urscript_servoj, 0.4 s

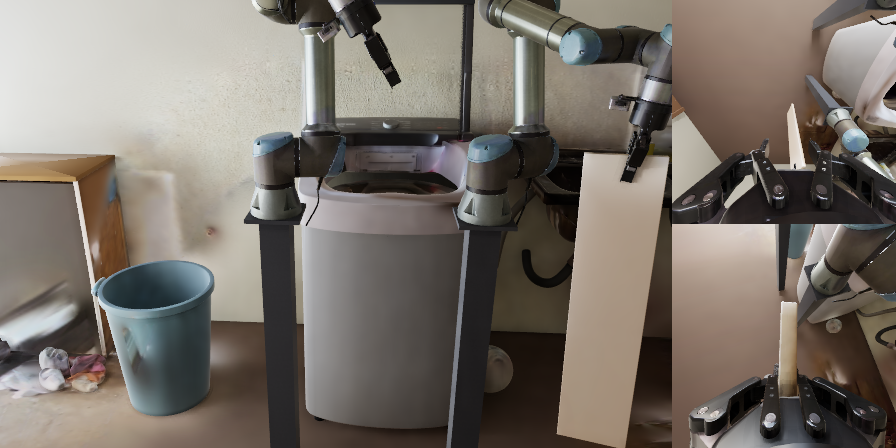R joints -64 -100 113 -96 -96 -45, -289 -563 230, 7 14 -99, 95 -32 2, 21. L joints 278 -101 90 -84 -59 -79, -379 -25 447, 0 -52 -86, 100 0 0, 66. Camera -1602 1 600, 93 7 -36, 8 -100 0
servoj([-1.1188, -1.7503, 1.9721, -1.6791, -1.6782, -0.7787]) # right
rq_move(193) # right
servoj([4.8596, -1.7646, 1.5688, -1.4742, -1.0342, -1.3838]) # left
rq_move(64) # left

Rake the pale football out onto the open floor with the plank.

servoj([-0.8622, -1.7315, 2.0139, -1.6787, -1.6586, -0.4422]) # right
rq_move(255) # right
rq_move(63) # left
